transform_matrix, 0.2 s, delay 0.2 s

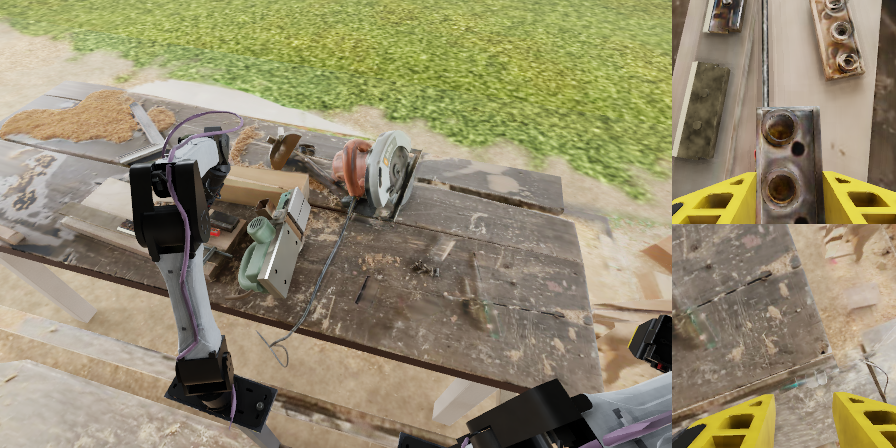R 203 -436 266, 47 -13 -87, -27 -96 -1, 29. L 363 487 99, -11 56 -82, 99 10 -6, 32. Camera -107 -44 777, 60 19 -78, 30 -95 0
right matrix: 0.839 -0.274 0.470 0.203 -0.243 -0.962 -0.126 -0.436 0.487 -0.008 -0.874 0.266; gripper: 0.029
left matrix: -0.047 0.993 -0.105 0.363 0.822 0.098 0.561 0.487 0.568 -0.060 -0.821 0.099; gripper: 0.032

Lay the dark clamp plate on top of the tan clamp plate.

right matrix: 0.839 -0.273 0.471 0.203 -0.242 -0.962 -0.126 -0.435 0.487 -0.008 -0.873 0.266
left matrix: -0.123 0.988 -0.095 0.371 0.809 0.155 0.567 0.523 0.575 -0.008 -0.818 0.092; gripper: 0.000
